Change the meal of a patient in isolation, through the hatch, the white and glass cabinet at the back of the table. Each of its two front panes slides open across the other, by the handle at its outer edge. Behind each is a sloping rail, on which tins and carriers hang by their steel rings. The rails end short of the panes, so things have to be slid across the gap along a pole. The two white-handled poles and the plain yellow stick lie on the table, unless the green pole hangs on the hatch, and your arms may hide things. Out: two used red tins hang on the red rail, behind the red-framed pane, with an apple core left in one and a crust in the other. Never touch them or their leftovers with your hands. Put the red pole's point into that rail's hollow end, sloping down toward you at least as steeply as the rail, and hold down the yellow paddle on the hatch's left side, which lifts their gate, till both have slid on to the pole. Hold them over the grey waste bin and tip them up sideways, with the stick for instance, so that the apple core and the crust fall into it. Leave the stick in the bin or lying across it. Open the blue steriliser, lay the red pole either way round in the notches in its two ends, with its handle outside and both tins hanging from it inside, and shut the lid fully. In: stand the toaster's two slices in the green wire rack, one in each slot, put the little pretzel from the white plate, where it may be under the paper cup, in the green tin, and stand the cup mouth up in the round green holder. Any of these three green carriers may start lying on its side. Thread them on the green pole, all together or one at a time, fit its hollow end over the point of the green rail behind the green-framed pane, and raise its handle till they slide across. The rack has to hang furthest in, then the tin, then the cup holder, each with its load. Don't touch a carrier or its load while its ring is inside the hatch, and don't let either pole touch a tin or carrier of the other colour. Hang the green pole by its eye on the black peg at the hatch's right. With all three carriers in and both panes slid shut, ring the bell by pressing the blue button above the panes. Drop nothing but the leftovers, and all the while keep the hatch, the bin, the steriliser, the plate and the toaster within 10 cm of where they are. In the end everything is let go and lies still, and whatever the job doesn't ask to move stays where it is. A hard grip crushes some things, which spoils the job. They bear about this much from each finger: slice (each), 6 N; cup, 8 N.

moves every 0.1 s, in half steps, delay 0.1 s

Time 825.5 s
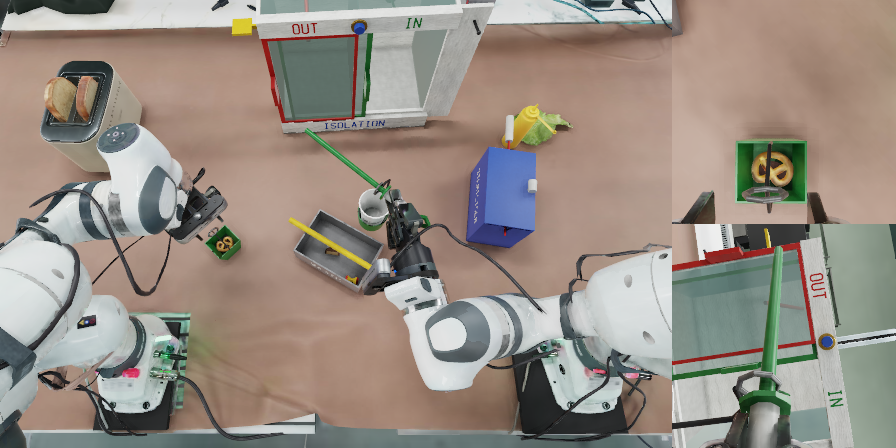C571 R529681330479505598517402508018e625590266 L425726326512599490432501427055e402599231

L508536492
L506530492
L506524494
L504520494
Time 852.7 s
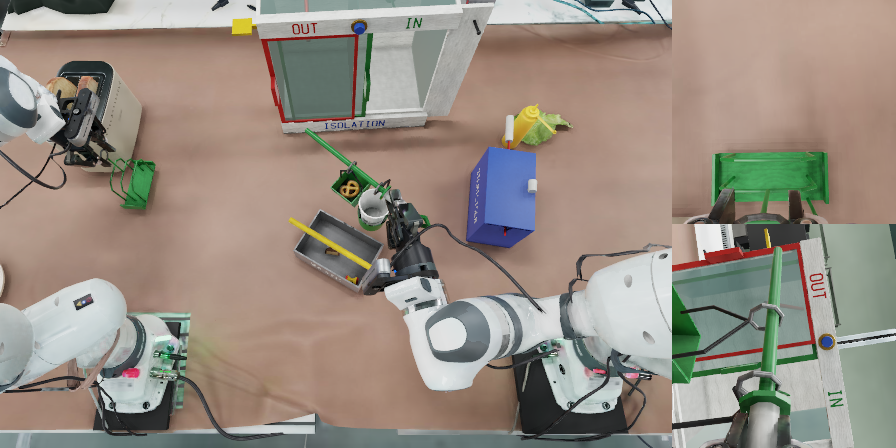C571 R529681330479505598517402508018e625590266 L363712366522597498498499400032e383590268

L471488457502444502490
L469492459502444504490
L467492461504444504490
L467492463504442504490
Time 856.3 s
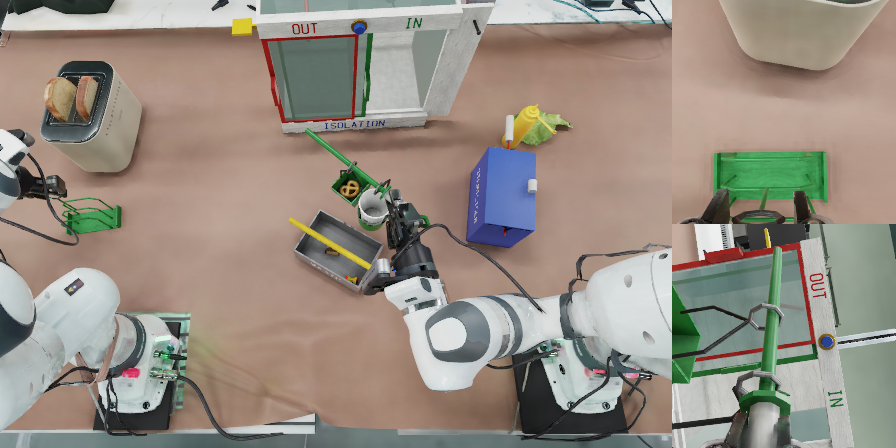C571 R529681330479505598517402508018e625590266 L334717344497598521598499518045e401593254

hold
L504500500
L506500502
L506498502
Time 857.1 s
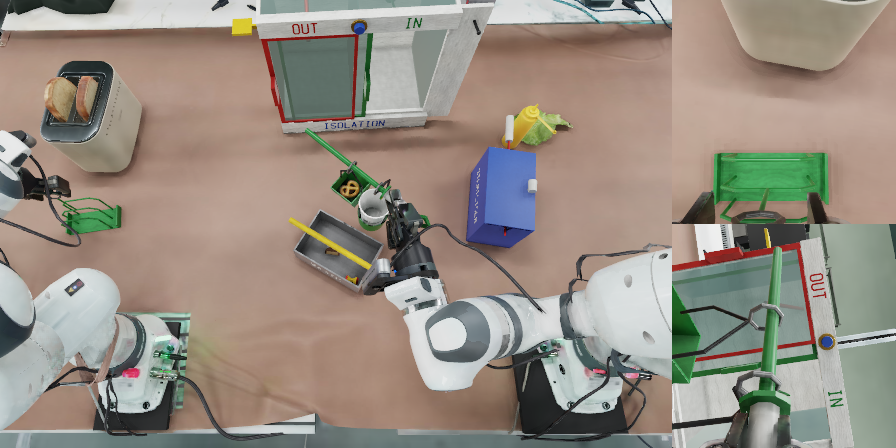C571 R529681330479505598517402508018e625590266 L334718344496598521598500518055e402593253

L500482494
L502466492
L502430484
L505396476
L501404476
L495428478
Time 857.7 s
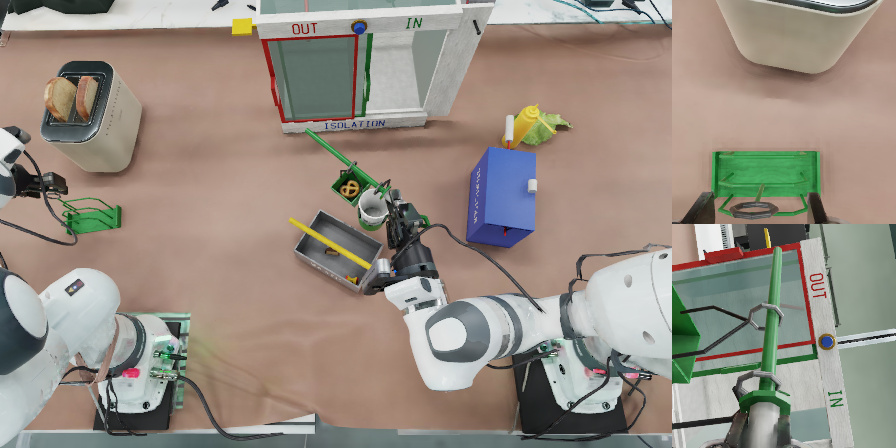C571 R529681330479505598517402508018e625590266 L335712344498598522598498518055e405594250

L491460478
L491482478494500502500
L489494478492500502500
L489496480492500502500
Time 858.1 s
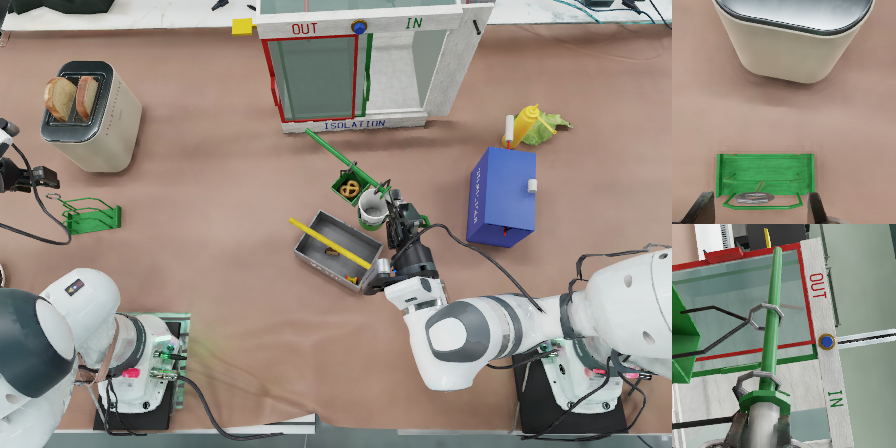C571 R529681330479505598517402508018e625590266 L336705344497597524598499518055e411597245

L488494484494500502500
L490492490
L494492496
L496492500
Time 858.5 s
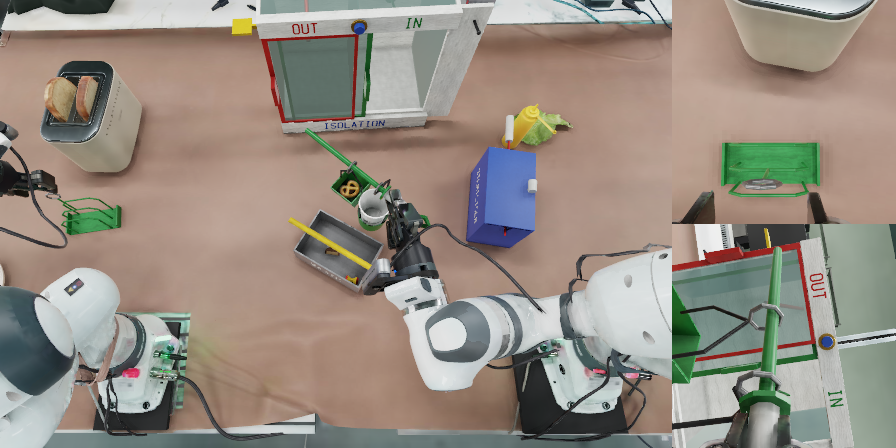C571 R529681330479505598517402508018e625590266 L335705341497598521598499518055e411597245

L500494502
L500496502
hold
hold
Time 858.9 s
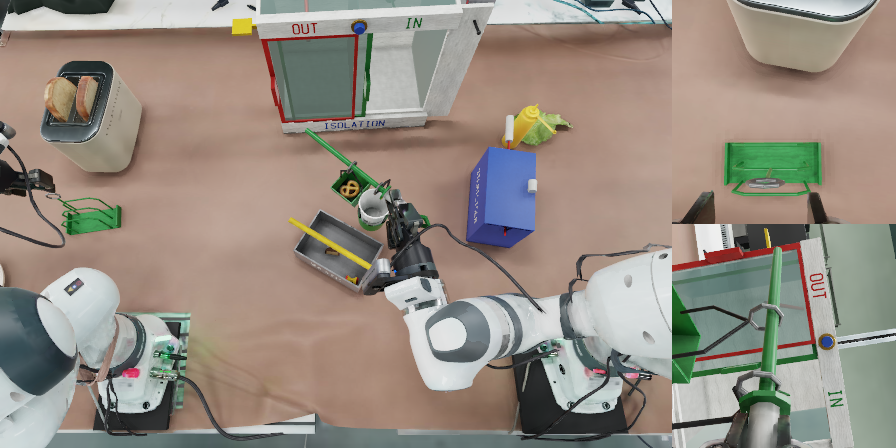C571 R529681330479505598517402508018e625590266 L334704341496598521598500518055e411597245

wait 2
L504500512500486494500
L505498524500470486500
L507496534500460482500
L507498546503454478500
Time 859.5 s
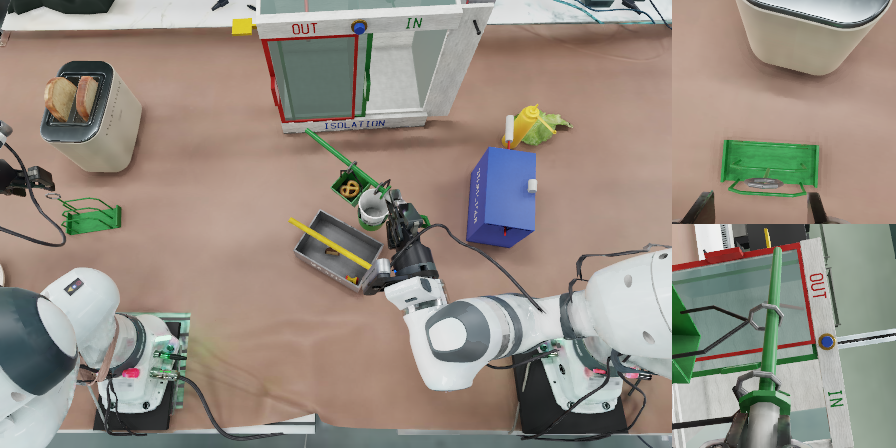C571 R529681330479505598517402508018e625590266 L335703342497598521596497527055e411597245

L509502554503452474500
L510506560505452472500
L512508562505452470500
L512510564505452470500
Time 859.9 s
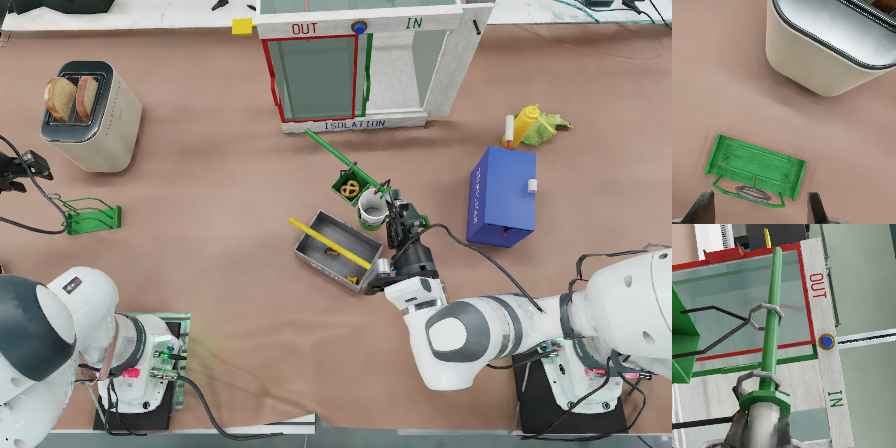C571 R529681330479505598517402508018e625590266 L335701346500598521586490550055e410596249

L514508564505450470500
L514508564507450470500
L514506564507450470500
L514506564507452470500
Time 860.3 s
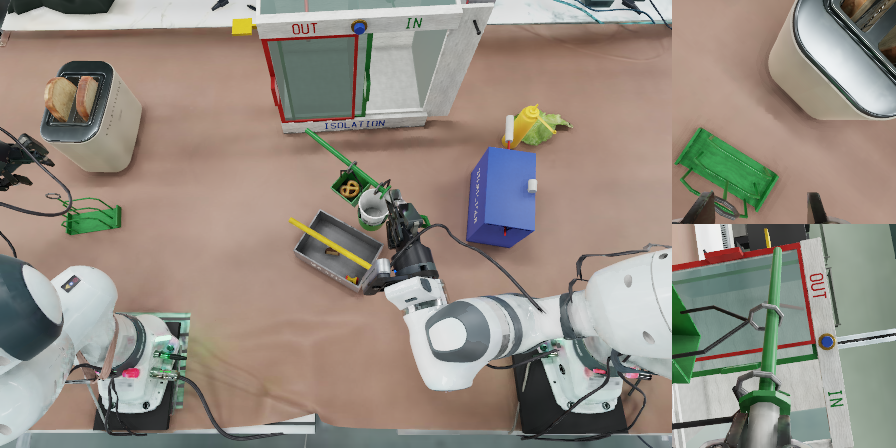C571 R529681330479505598517402508018e625590266 L336701352505597523569480570055e407594253

L514506564507452470500
L514506564507450470500
L512506564507450470500
L512506562507450470500
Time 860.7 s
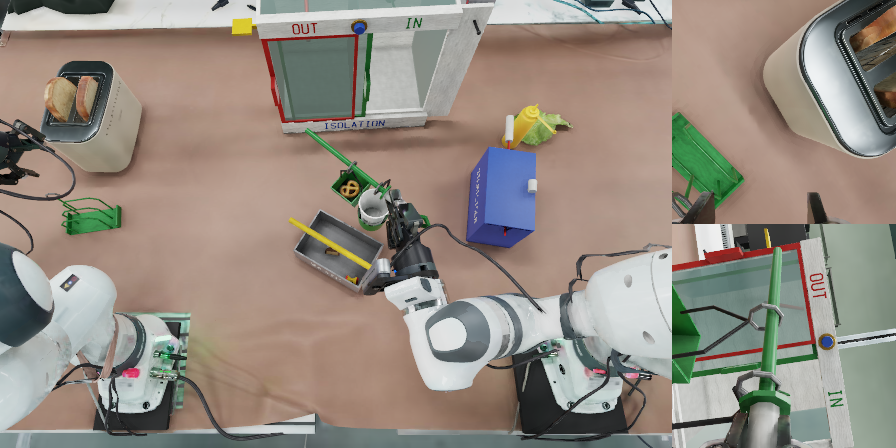C571 R529681330479505598517402508018e625590266 L337699358509596527547472584055e405593257

L512506564507450470500
L512506564507450470500
L510506564507450472500
L508506564507450472500
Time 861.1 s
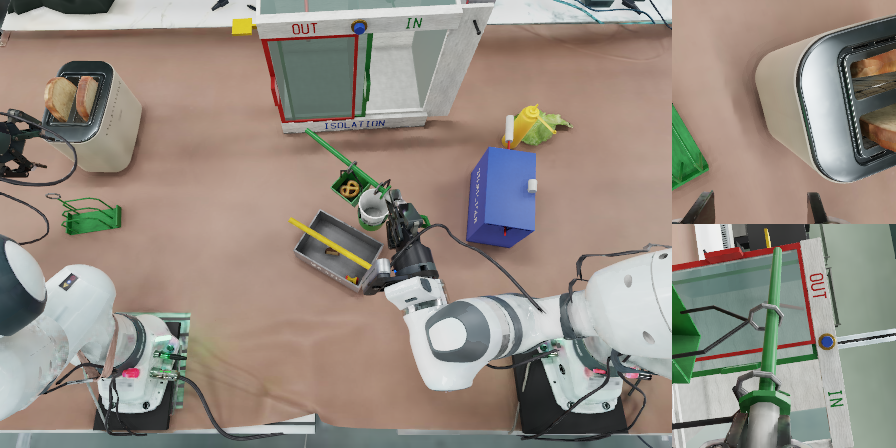C571 R529681330479505598517402508018e625590266 L338698363512595530524468592055e403593259

L506508566507448472500
L506508566507448474500
L504508566509448474500
L504508566509448474500
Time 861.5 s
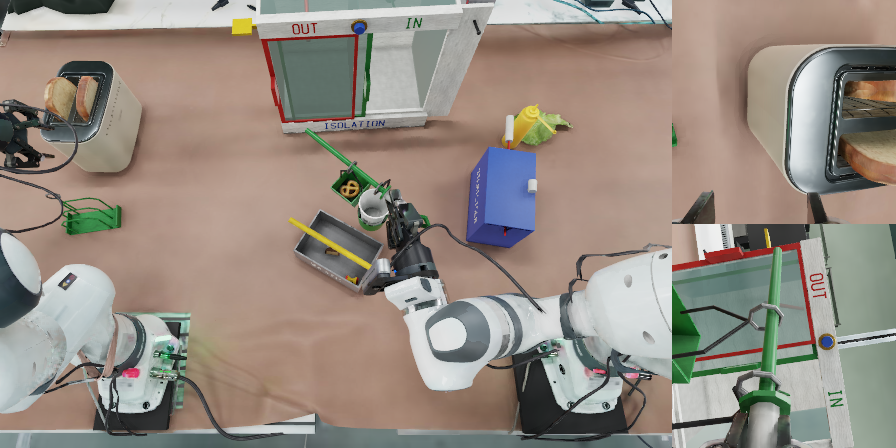C571 R529681330479505598517402508018e625590266 L340697370515592535493466594055e401592261

L504508564509448474488
L504508564507448474488
L504506564507448474488e461492525
L502506564507448474500e459492525
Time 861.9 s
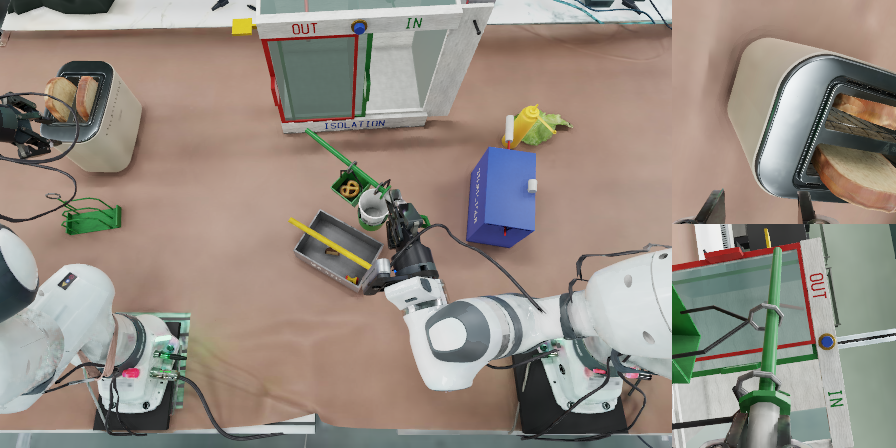C571 R529681330479505598517402508018e625590266 L341696376515590540466467588043e400592263

L504506564509448474500
L508508564509448472500
L512510564509448472500
L512510564509448472500
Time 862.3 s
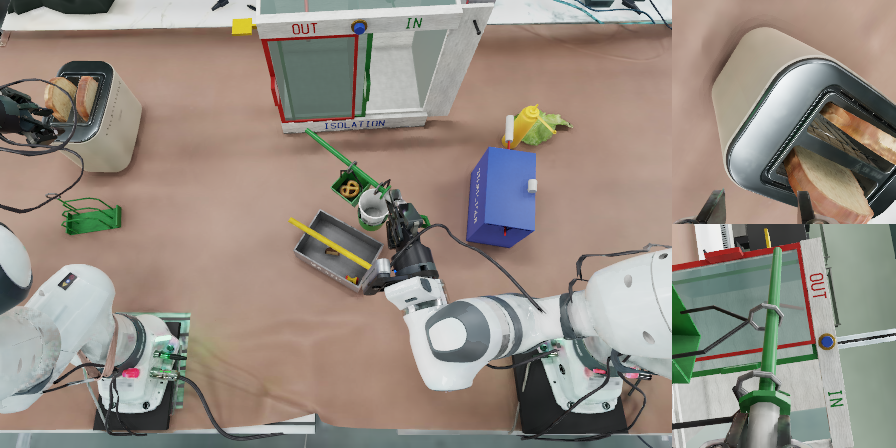C571 R529681330479505598517402508018e625590266 L340695381513589545444470577043e398592264

L510508562507448474500
L508508562507448474500
L508508562507446474500
L506508560509446474500
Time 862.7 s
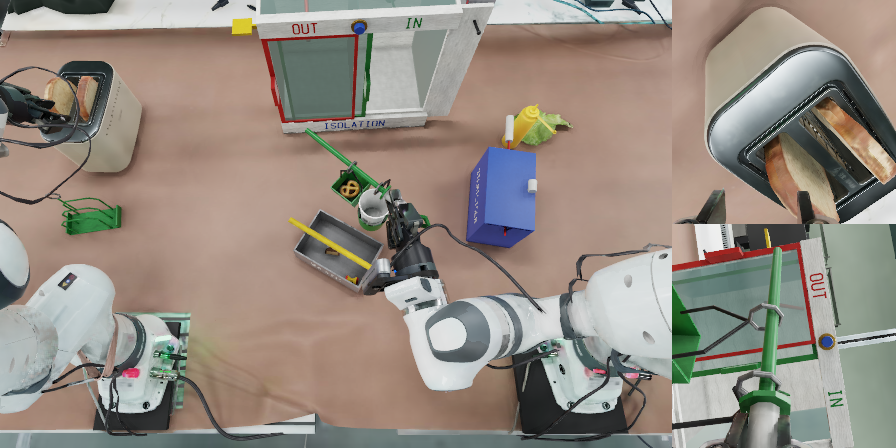C571 R529681330479505598517402508018e625590266 L341694388510586549421477557043e397591267

L506510558507446474500
L504510558507448472500
L501510546507462478500
L499510544507464480500
